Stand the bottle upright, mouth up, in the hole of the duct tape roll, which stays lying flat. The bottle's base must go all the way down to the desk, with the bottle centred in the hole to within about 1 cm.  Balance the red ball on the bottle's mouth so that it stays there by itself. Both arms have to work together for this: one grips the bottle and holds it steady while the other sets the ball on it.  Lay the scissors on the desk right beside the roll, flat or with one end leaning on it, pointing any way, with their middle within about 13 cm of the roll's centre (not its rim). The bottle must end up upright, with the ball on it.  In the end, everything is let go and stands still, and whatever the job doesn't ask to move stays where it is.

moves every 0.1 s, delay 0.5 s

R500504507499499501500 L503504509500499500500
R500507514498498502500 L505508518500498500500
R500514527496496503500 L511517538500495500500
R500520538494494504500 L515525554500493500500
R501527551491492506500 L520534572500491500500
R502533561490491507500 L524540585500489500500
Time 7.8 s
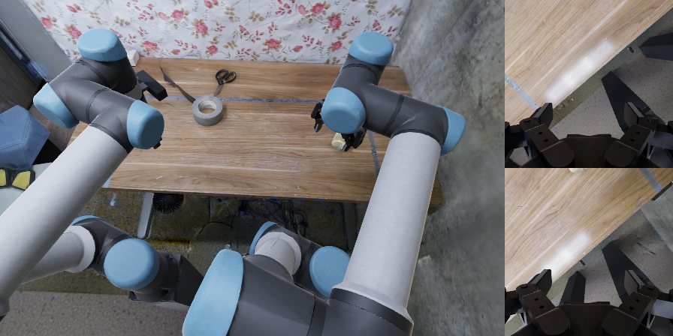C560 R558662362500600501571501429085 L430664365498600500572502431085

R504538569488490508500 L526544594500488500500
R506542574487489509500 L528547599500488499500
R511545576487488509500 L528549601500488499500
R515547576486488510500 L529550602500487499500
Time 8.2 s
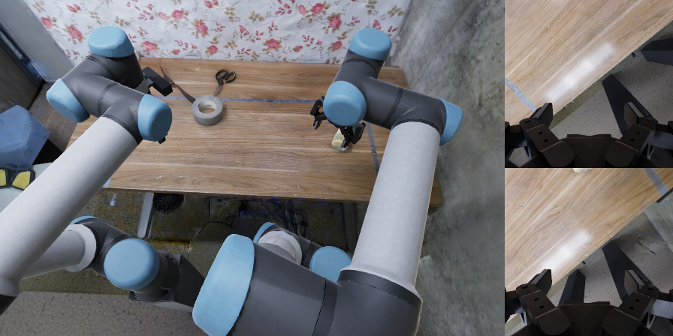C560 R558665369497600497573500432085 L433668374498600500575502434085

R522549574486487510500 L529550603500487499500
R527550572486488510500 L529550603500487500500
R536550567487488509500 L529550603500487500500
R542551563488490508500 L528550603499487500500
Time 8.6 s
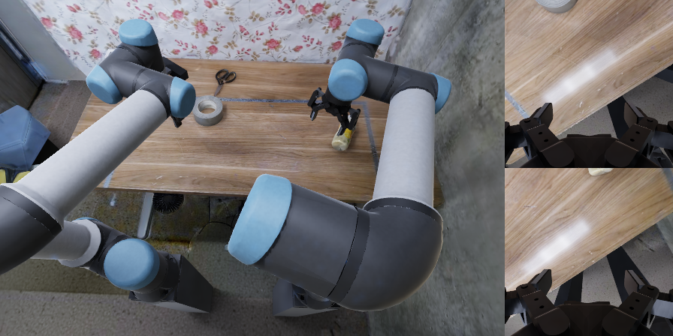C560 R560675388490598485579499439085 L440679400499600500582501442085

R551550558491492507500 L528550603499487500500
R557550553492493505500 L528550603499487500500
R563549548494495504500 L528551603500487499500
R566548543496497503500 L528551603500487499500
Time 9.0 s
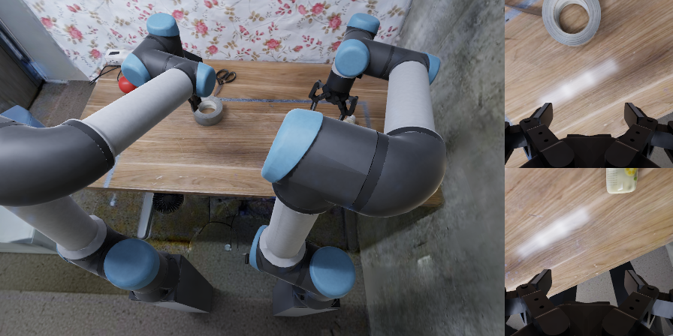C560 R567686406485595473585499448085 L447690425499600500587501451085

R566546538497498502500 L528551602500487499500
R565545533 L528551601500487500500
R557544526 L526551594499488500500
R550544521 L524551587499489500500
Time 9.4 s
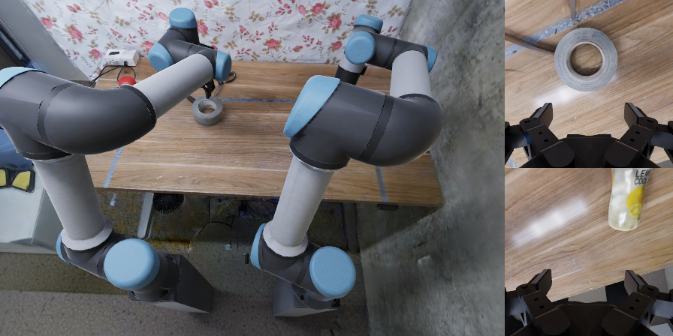C560 R578696418483593467588500453085 L454700447499600500592501460085

R537542512 L518551568499491500500
R527541505 L513552551499493500500
R516534500 L508546531499496500500
R508529496 L504540517
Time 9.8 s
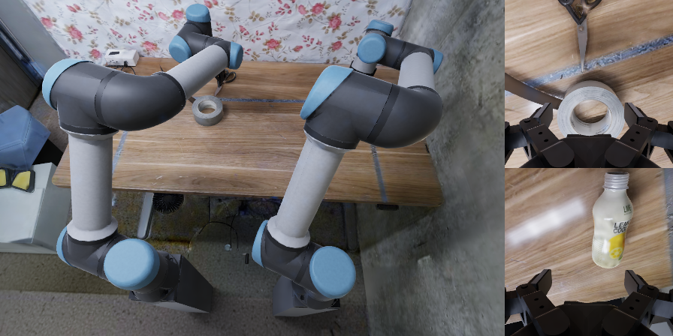C560 R595708428482592465589500454085 L462713475500600501596500471085

R503521495 L501528508
R501515495 L500519503
R500510496 L499511501
R500507496 L499507500
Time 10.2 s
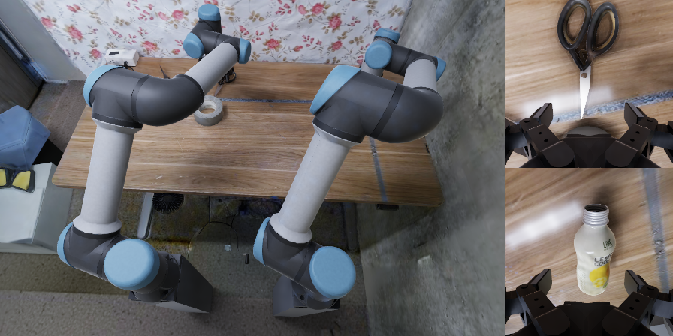C560 R602716431482592465589500454085 L466723488500600500597500476085

R500505497 L498505500
R500503497 L498504500
R500502498 L498504500
R500502498 L499503500
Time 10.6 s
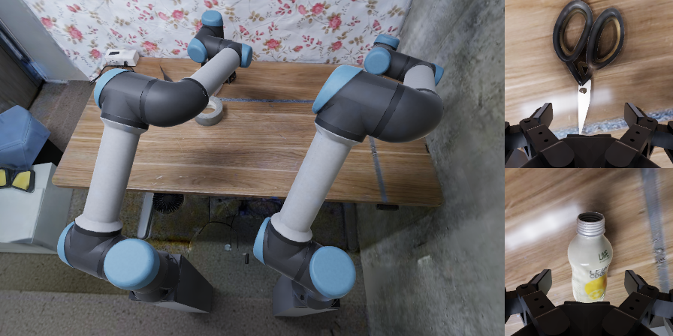C560 R603720430482592465589500454085 L466729490500600500597500477085

R500502498 L499502500
R500502498
R500501498
R500501498
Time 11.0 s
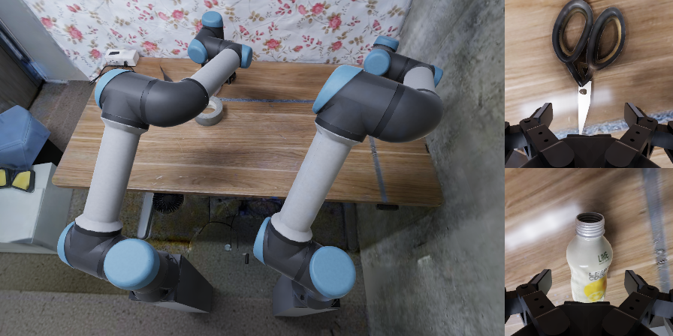C560 R603721430482592465589500454085 L466729490500600500597500477085

R500501498
hold
hold
hold
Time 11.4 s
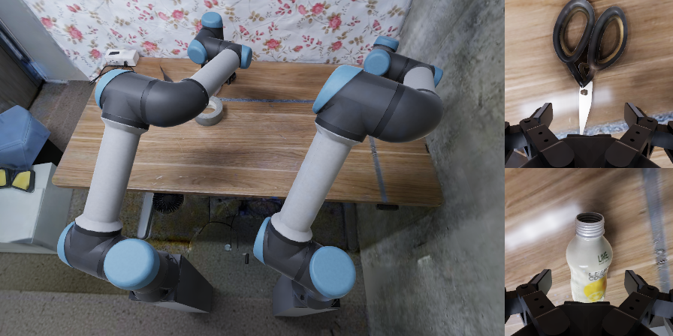C560 R603721430482592464589500454085 L466730490500600500597500477085

R497507495 L499506500500502500470
R495514491 L497511501500503500470
R493522488 L496515501500504500460
R492527486500501500500 L496518501500504500461
R493528487 L497517501500503500475
R494527488 L498516501500502500488
R495522490 L499514500
R496518493 L499513500
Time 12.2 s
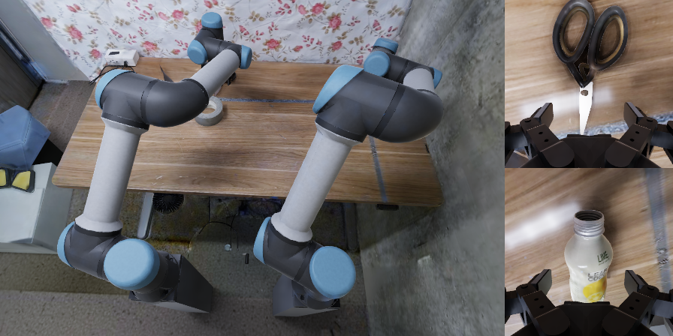C560 R602725428481591463589500454085 L466732491500600500597500475064

R497512496501500500494 L499510499500500500489
R498507498501500500494 L499508499500500500489
R499503499501500500460 L499505499500500500460
R500501500501500500460 L499504499500500500460
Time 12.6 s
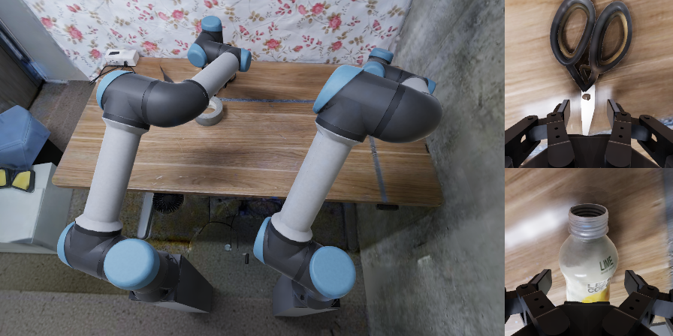C560 R600731424481591463589500454085 L465735491500600500596500474045

R500499501501500500460 L499503500500500500466
R500497502501501500460 L499502500500500500467
R500497502501501499460 L500502500500500500481
R500496502500500499460 L499501499500500500482
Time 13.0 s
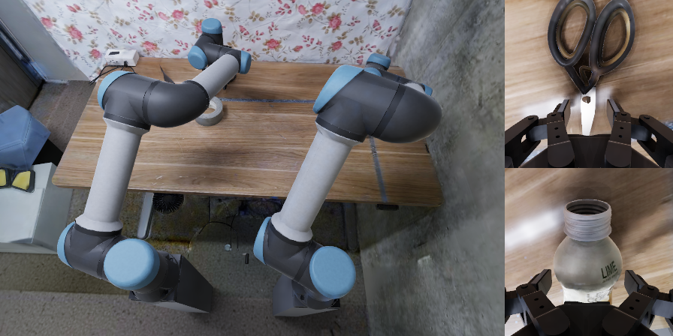C560 R600734423481591464589500454080 L465736491500600500596500473034

R500497502500500499460 L499501499500500500482
R500497502500500500460 L499501499500500500482
R500497502
R499497502
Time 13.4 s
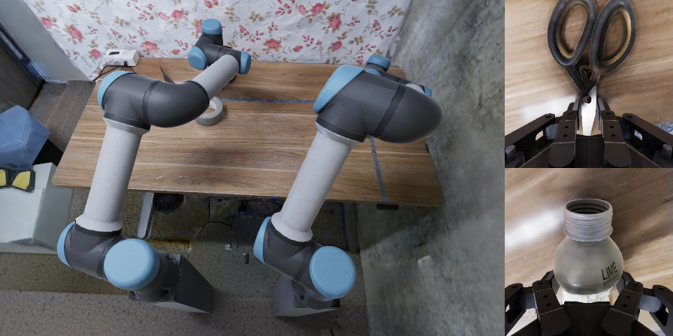C560 R600734423481591464589500454062 L465737491500600500596500473018

R500497503
R500497503
R500497503
R500497503
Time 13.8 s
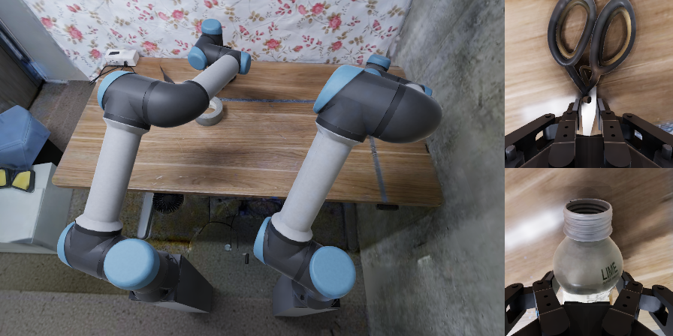C560 R600734423481591463589500453062 L465737491500600500596500473018

R500498503
R500498503
R500498503
R500498502
R500498502
R500499502
R500499502
L499491499
L499482499
L502463494499498500490
L506445489500496500490
L517439470500487500490
L529438451501479500490
L539451432501471500490
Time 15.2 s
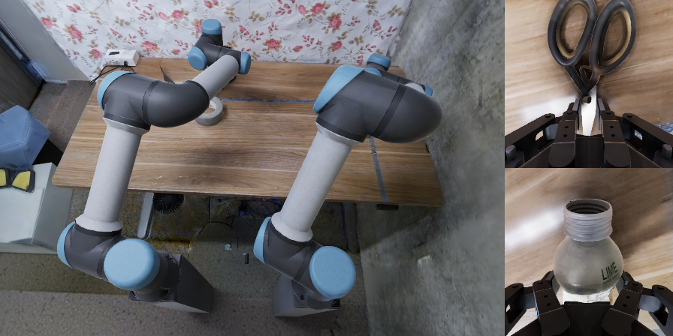C560 R600733423481591464588500453062 L465736490500600500596500474018

L546463418501466500490
L550480412501464500490
L551494408501463500490
L544515421501469500490
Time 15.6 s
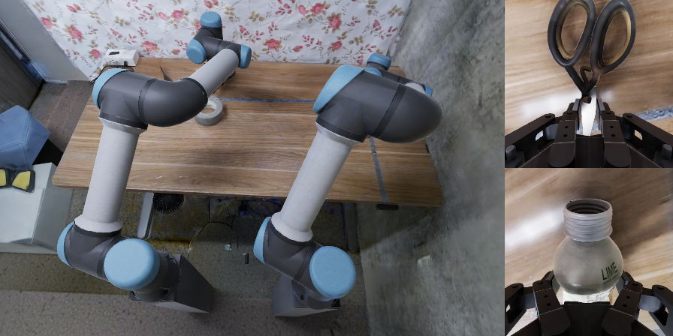C560 R600733423481591464588500453062 L467725486500600499598500480018

L536532435501474500490
L524542456501483500490
L515547473501490500490
L509540486501495500490
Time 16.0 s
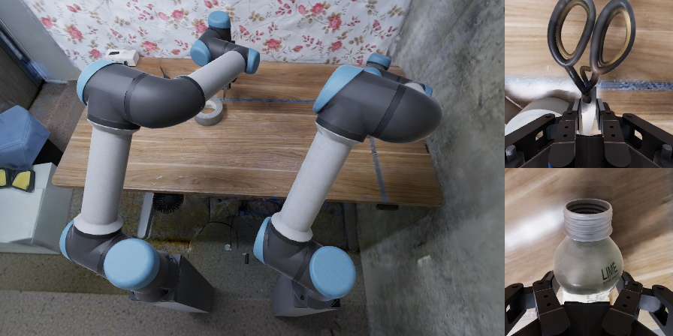C560 R600733424481591464589500453062 L478718467500600499600500508018

L505534493
L503526497
L502519498
L501513499
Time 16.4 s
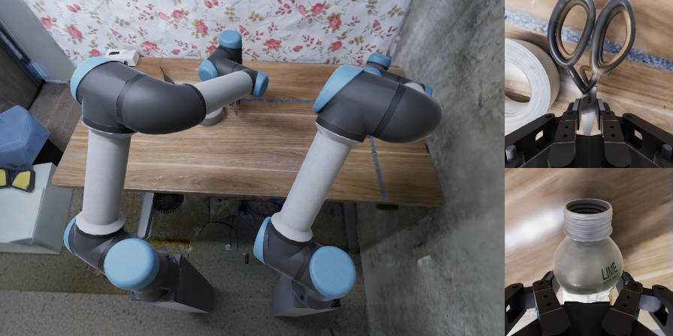C560 R600733424481591464589500453062 L486728452500600500596500529018

L501508499
L501504499500500500514
L501502499500500500513
L501501499500500500513
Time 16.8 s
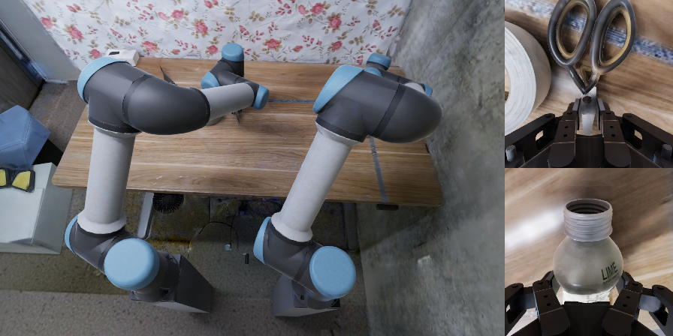C560 R600733424481591464589500453062 L486734451500600500595500530018

L502501499500500500513
L502501500500500500506
hold
hold
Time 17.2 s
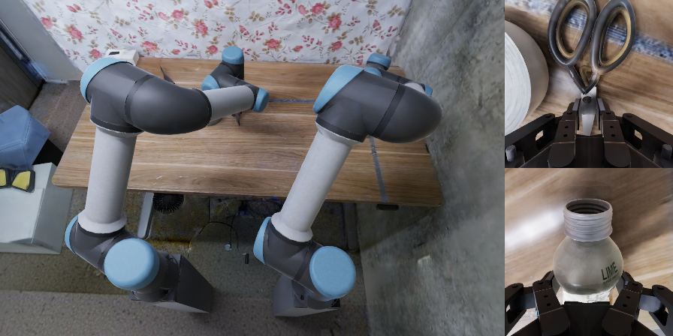C560 R600733424481591464589500453062 L486736451500600500595500530018

hold
hold
hold
hold
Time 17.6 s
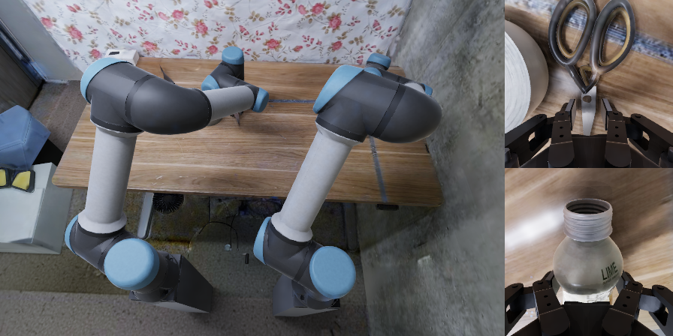C560 R600733424481591464589500453062 L486736451500600500595500530031

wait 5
R500490499 L499491500
R500481499 L499483500
R489465502503496503490 L491470502500503500506
R479450505507492505490 L482458504500506500506
R455449511514483512490 L464456510500513500519
R434452515519475517490 L448457515500518500519
R417460517523469522490 L432465519500524500531
R406466519526465525490 L420471523500528500530
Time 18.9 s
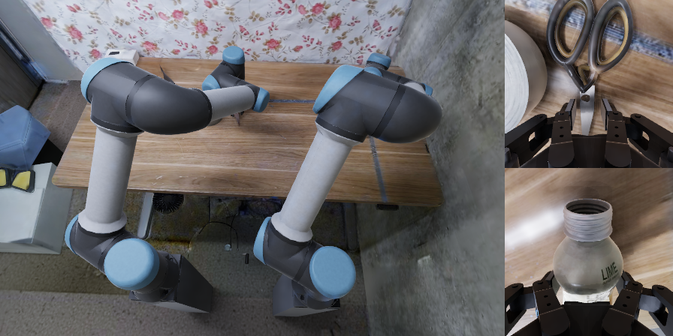C560 R599731423481591463589500454062 L487735451500600500595500530031

R401471520527463527490 L412477525500531500531
R398473520528462527490 L407481526500533500530
R397475520529462528490 L405483526500534500521
R396476520529462528490 L404485526500534500517
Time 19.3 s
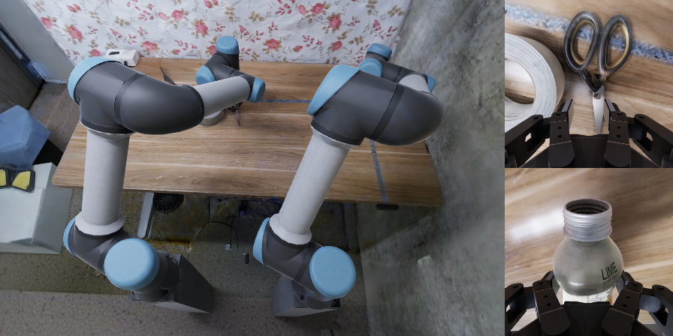C560 R588721426476592471594514468062 L478725453500600500598500519049

R396477519529462528490 L403487526500535500505
R396478519529462528490 L403489526500535500500
R396478519529462528490 L403490526500535500500
R396479519529462527490 L403491526500534500500
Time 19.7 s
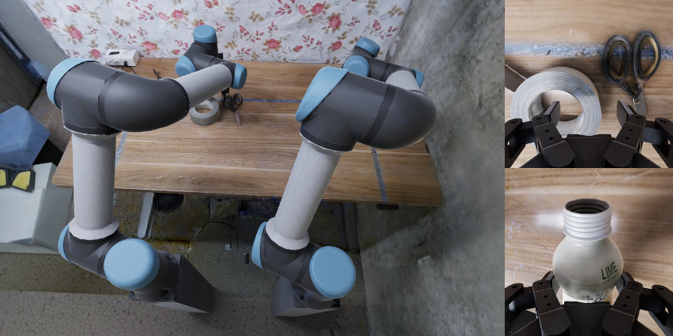C560 R561714431460590482590542508062 L455720460500600500599500489080

R396481519528462528490 L403492526500534500500
R396482519528462528490 L402493526500534500500
R396483519528461528490 L402494525500534500500
R396485519528462528490 L402495525500534500500
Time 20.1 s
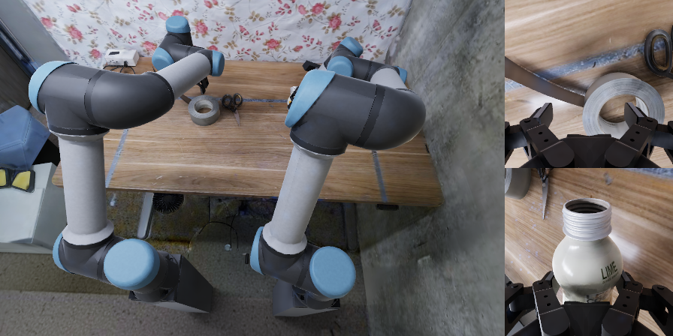C560 R537709436444582488570555545062 L432717467500600500592500461085

R396487518528462528490 L403496525499534500500
R395489518528462528490 L403497525499534500500
R396491518528462528490 L406499524499533500500
R397492518528462528490 L408500523500532500500
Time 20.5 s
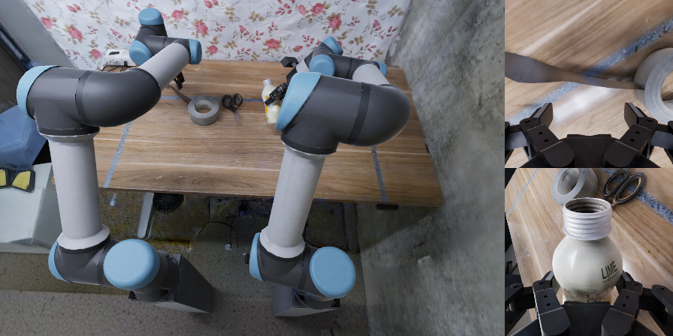C560 R515706440432572486542554573062 L413715473500600500579500439085

R403494517526465526490 L417503521500529500500
R409495515525467525490 L424506518500527500500
R422496513521472521490 L437511515500522500500
R432497511518476518490 L448516511499518500500
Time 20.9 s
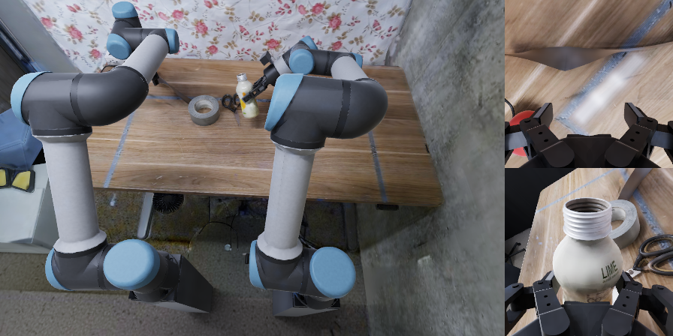C560 R487703445422557476499538593062 L387714480500600500556500417085

R448498508514482514490 L464518507499512500500
R460498506510486511490 L477519504499507500500
R474498504507491507490 L487515501500504500500
R484498502504494504490 L492510499
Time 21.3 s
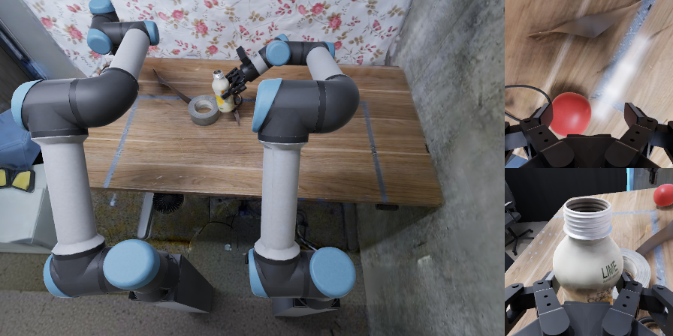C560 R465702449419547464467515593062 L369715486500600500536500407085

R491498501502497502490 L495506499
R495498501 L496504498
R497499500 L497503498
R498499500 L497503498
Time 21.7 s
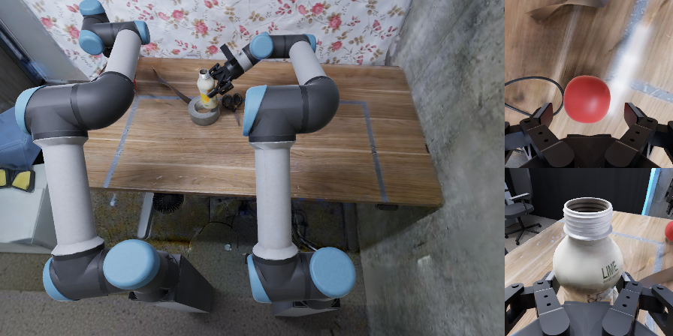C560 R455702451420543458455502589062 L363719487500600500528500404085

R498499500 L498503498
R498498500 L498502498
R498498500 L498502498
R499499500 L498502498
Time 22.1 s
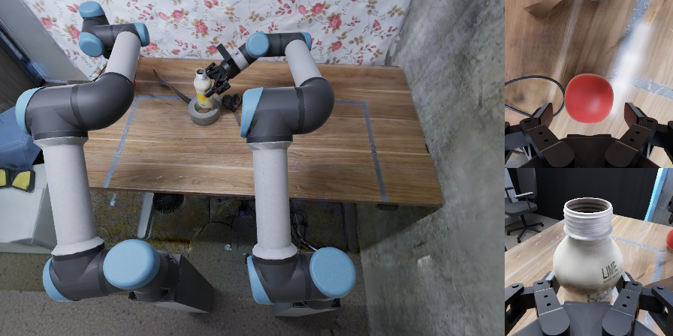C560 R454702451420542457453501588062 L363720487500600501528501404085

R499499500 L498503498
L498502498
L498502498
L498502498
L498502498
R495501501 L497511498
R490503502 L497520498
R487506502 L497530498
R486509502 L497537499
R489513502 L498540499
R493516502 L498540500
R496518501 L499534500
R498520501 L499528500
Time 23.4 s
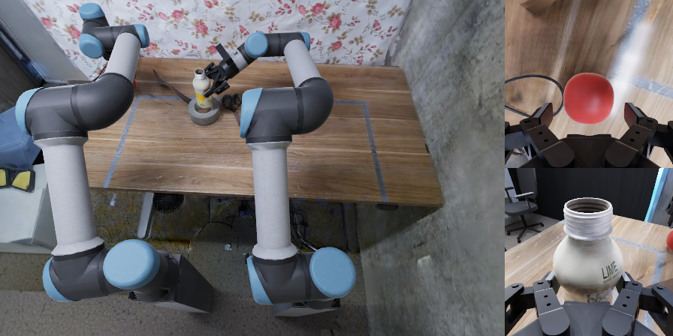C560 R452702451420542457453501588062 L362723487500600500528500404085

R499525500 L500519500
R500530500 L500512500
R500533499 L500506500499500500460
R500535499 L500502500499500500460
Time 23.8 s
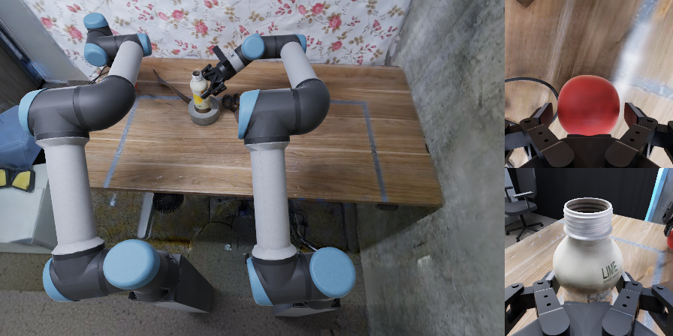C560 R450705451420542457453500588062 L362732487500600500528500404085

R500530499 L500498500500500500460
R500525499 L500495500500500500460
R500520499 L500493500500500500460
R500515499 L500492500500500500460
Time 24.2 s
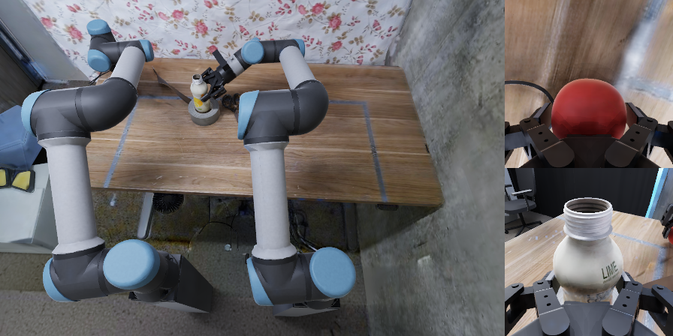C560 R449711452420542457453500588062 L362736487500600500528500404085

R500511499 L500492500500500500460
R500508499 L500492501500500500460
R500505499 L500492501
R501504499 L500492502
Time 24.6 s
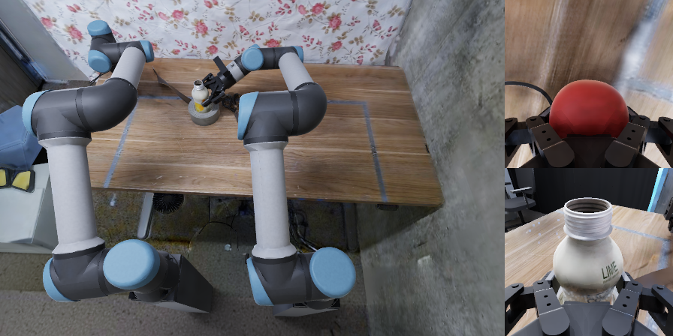C560 R449718452420542457453500588062 L362737487500600499528499404063

R501503499 L500492502
R501502499 L500493502
L500493501
L500494501
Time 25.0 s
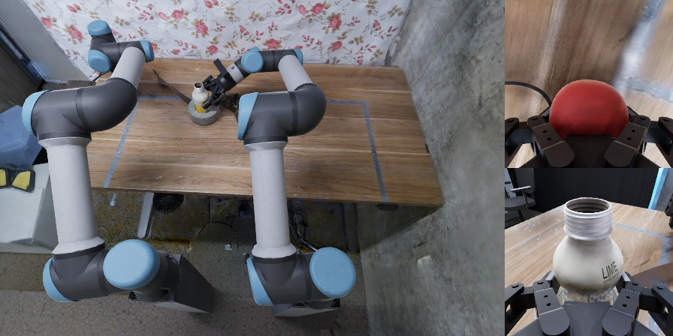C560 R449720452420542457453500588062 L362737486500600499528499404063

L500494501
L500494501
L500494501
L500494501
